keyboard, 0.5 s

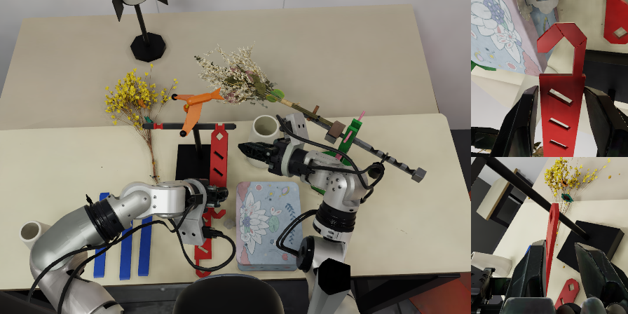R 20 698 384, -82 32 48, 54 69 48, 23. L -44 754 309, 42 82 40, -91 35 22, 35. Camera 864, 0 89 46, 100 1 0

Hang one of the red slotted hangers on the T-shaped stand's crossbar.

R> a8 f3 s8 k5 e1 j6 x1 L> a1 w1 x35
